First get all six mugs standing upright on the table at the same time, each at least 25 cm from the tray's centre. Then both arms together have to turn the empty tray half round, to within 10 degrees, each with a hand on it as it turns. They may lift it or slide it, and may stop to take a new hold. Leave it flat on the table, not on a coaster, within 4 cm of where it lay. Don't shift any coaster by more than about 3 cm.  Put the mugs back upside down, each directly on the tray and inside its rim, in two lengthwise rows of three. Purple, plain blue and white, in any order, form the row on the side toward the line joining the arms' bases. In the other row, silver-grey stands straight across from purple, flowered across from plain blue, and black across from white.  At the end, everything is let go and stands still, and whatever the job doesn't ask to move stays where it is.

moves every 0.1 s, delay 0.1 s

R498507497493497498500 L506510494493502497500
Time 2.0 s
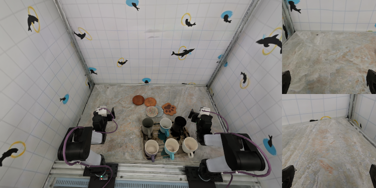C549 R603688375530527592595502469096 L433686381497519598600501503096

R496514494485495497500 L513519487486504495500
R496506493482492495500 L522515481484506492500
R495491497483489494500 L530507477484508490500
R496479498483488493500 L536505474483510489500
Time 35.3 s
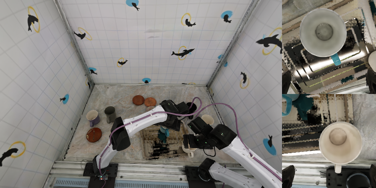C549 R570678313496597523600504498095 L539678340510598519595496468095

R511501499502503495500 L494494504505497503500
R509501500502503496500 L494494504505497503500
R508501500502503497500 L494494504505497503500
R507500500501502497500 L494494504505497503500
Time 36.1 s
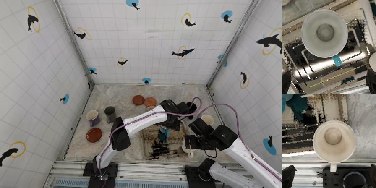C549 R572678313499597524600502496095 L538678340510597521595497469095

R506500500501502497500 L495494502504498503500
R505500500501501497500 L496494502504499503500
R505500500501501498500 L496495502504499502500
R506500500501502498500 L497495502503499502500
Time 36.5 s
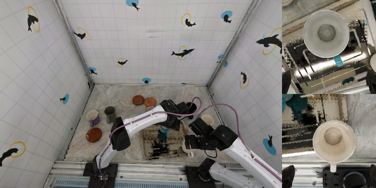C549 R572678313499597524600502496095 L538678340509597521595498470095

R506500500501502498500 L497495502503499502500
R505500500501501498500 L497495502503499502500
R505500500501501497500 L497495502503499502500
R505500500501501498500 L497495502503499502500
R505500500501501498500 L497496501503499502500
R506500500501502498500 L498498500502499502500
R505500500501501498500
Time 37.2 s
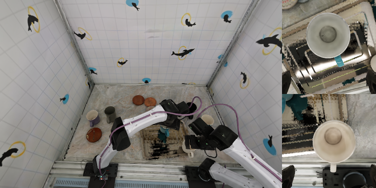C549 R572678313499597524600502496095 L537676341508597523596499470095

R505500500501501498500
R505500500501501498500
R505500500501501498500
R505500500502501498500
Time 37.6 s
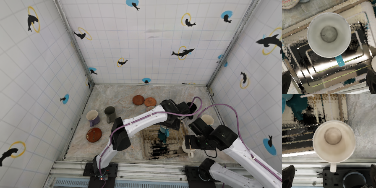C549 R572678313499597524600502496095 L537676341507597524596500471095

R505500500501501498500
R504500500
R503500500
R503500500
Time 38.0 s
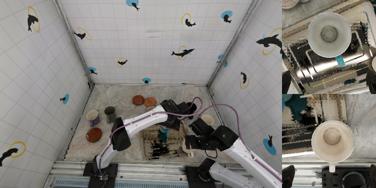C549 R573678313500597524600501496095 L537676341507597524596500471095

R499507508504500500500 L502509506501501499500
R494514516507499502500 L505518513502502499500
R494522517507499502500 L505527516
R493523519507499503500 L506531518501503500500
R494523518507498502500 L506533519
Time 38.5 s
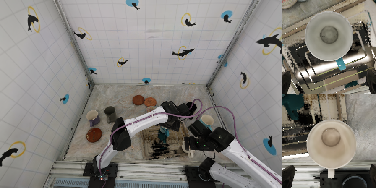C549 R573684313501597524600500496095 L538681341506597524595501470095

R494522518507498502500 L505534521
R494523520507498502500 L503534522
R494523522507498501500 L504533522501501499500
R495523524506498500500 L505532523
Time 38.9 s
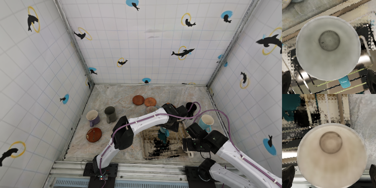C549 R573694315501597524600500496095 L539690345505597524595503469095

R496522525505498499500 L505532523501501500500
R498519524504499499500 L504528524
R499517521503500499500 L504524524
R498509517504499500500 L503513520
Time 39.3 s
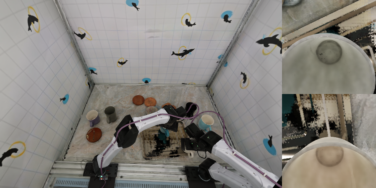C549 R574701318503597524600498495095 L540699349503597523595505469095

R497503514504498500500 L504503516502501496500
R496499511504498501460 L504496513503501496460
R497499509504499500460 L504496511503501496460
R498499508503499500460 L503496510502501496460
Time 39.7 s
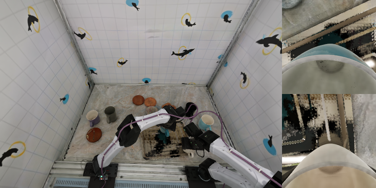C549 R574703320503597524600498495078 L540702351502597523595505469079

R498499508503499500460 L503496510502501496460
R498499508503499500460 L503496510502501496460
R498499508503499500490 L502496510502500497490
R498499508503499500490 L502496510502500497490
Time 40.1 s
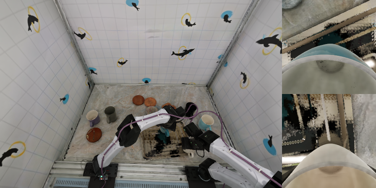C549 R574703320503597524600498495079 L540702351503597524595505469079

R500487503499497499490 L500482506501501498490
R502475499496495498490 L498467502499501499490
R506453506497494500490 L493444503500505496490
R508436513499493503490 L484428502501508494490
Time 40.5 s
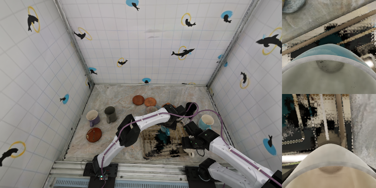C549 R575701321505597523600496497079 L541698352504597524595504469079

R522446513499495503490 L462439516498511497490
R533464507497496503490 L446443531497513498490
R543486498494496502490 L434454543497515497490
R543493496495495502490 L427467546498517498490
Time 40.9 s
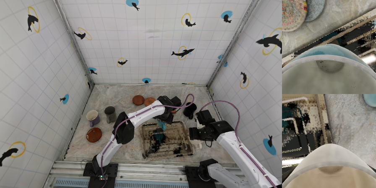C549 R585686327505597525600497491079 L531688360504598521592504462079

R543494502499493503490 L426478538498520497490
R544492508503492503490 L430485532498522496490
R553492513506495502490 L435488532500523494490
R561492519510497501490 L438486537503523492490
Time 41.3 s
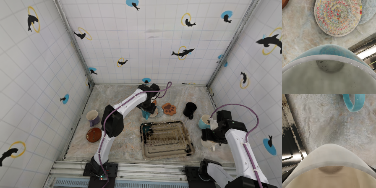C549 R604688323506598516599497484079 L504687375502599513588505452079

R559500521511498500490 L439484541507522490490
R554508521512498498490 L440483544509521490490
R532515519511495499490 L444488543511519490490
R515521516509495500490 L449494543512516491490
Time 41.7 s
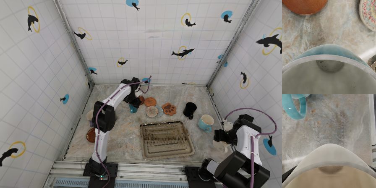C549 R623692323507598517597498476079 L481689390506599512581502442079

R502521513507494502490 L467508530509513492490
R499516513507496502490 L483523517506511493490
R501510514508497501490 L499528506503509494490
R501509515508498500490 L509524503502508493490
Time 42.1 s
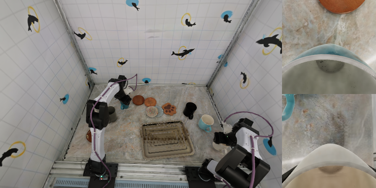C549 R625700323506598518598498480079 L465694398509598516577503436079

R499510512507498502490 L511514507504506493490
R497511510505498503490 L510511509505504493490
R497506510505498503490 L510512505503503494490
R498501511506498502490 L509514502502503494490
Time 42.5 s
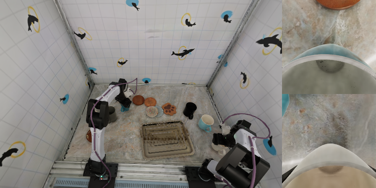C549 R625704323506598519598498480079 L466700398511598516575503434079

R498500511506498502490 L508510501501503494490
R498500511506498502490 L508505502502502494490
R497500510505499502490 L508501503502502494490
R497500509505499503490 L509501503502502494490
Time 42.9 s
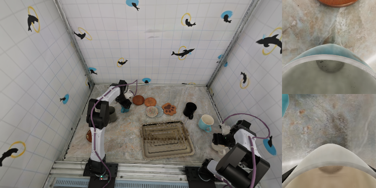C549 R625704324506598520598498480079 L466703398511598516575502433079

R497500508504499503490 L508501502502502494490
R496500507504499503490 L508501501501502494490
R496500506503499503490 L508501501501502494490
R496500506503499503490 L508501501501502494490
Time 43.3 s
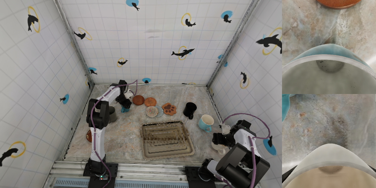C549 R625704324506598521598498480079 L466703398511598516575503434079

R496500506503499503490 L508501501501502494490
R496500506503499503490 L508501501501502494490
R496499505503499503490 L508501501501502494490
R496500504503499502490 L508501500501502495490
R497500503 L506501499500502496490
R497500502 L504501497500502497490
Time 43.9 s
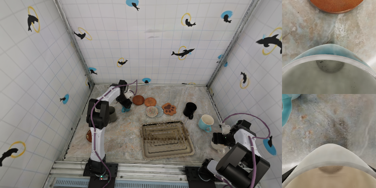C549 R625704325506597523598499481079 L467703399514597517574501433079

R497500502 L503500497
R497500502 L503500496
R497500502 L502500496
R497500502 L502500496
R497500502 L502500496
R497500501 L502500496
R497500501 L502501496
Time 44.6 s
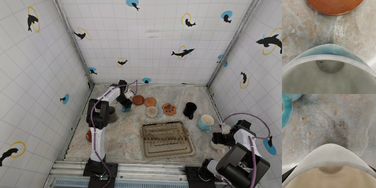C549 R625704326506597524598499481079 L468703399515597518573501432079

R497500500 L502500496
R497500500 L502500496
R497500500 L502501496
R498500499 L502501496
R498500499 L502500496
R498500499 L502500496
R498500499499500501518 L502500497498500499518
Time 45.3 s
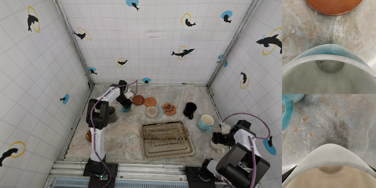C549 R625704326505597524598500481079 L468703399515597518573502432079

R498500499499500501518 L502500496498500499518
R498500499499500501516 L502500497498500499516
R499500498 L499501497
R500500497 L498501497
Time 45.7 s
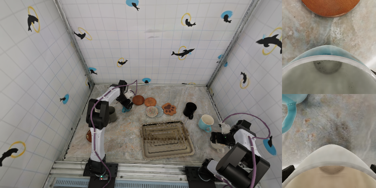C549 R625704327504597525598501481095 L469703399518597518573499431095

R500500497 L497501498
R493488490496500503500 L494488488495499502500
R486476483493500506500 L491475479491499503500
R487452482494500505500 L491449480493501503500
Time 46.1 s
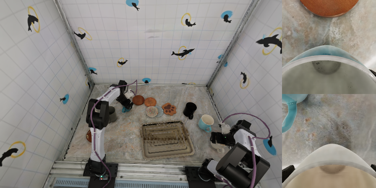C549 R624703326503597524598502481095 L469703398518597516573498431095

R491430484497500503500 L491423486498502502500
R488422490501499502500 L511428480499511501500
R481424492502498503500 L528444466495518501500
R454464492497494509500 L545478449489526502500
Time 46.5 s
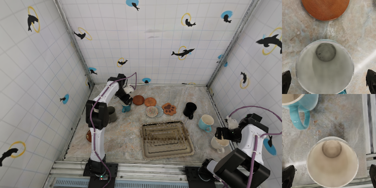C549 R624683326503596526598502481095 L470687397519597515569498428095

R434498491494490514500 L560502440485531503500
R419524492491487517500 L564518436482533504500
R421533493489489517500 L560527438481532505500
R428537498490489513500 L558536445482531506500
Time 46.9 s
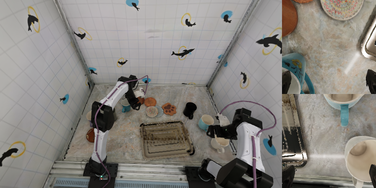C549 R605682327488597522599513498095 L490685382521598500543491410095

R435539503492488510500 L559537452485530505500
R457545503494494506500 L549536463489524504500
R476549502496499504500 L537536471492519503500
R492543500497504502460 L514534480493510504460
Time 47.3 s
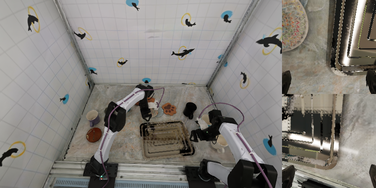C549 R584699325474596506596525514095 L511700366514597479513478403095

R497534500498504500460 L501532488495505504460
R499517504500503500463 L494522492496502504464
R499507504501502499484 L494514495497501504484
R500501504501502499492 L496507497498501503492
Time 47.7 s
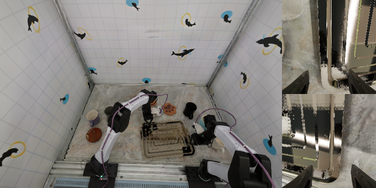C549 R583707325473596505596526511041 L512707364512596476509475404041

L495506497498500503500
L495506496497500504500
R500501498 L494505495497500504500
R500501497 L494504495497500504500
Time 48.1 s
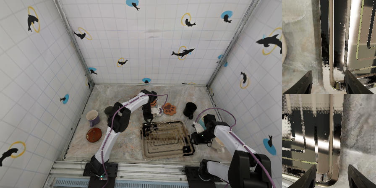C549 R583707326473596506596526511041 L513707364513596477509476403041

R500501497 L494505495497500504500
R500501497 L494504495497500504500
R500501497 L494505495497500504500
R500500497 L494504495497500504500
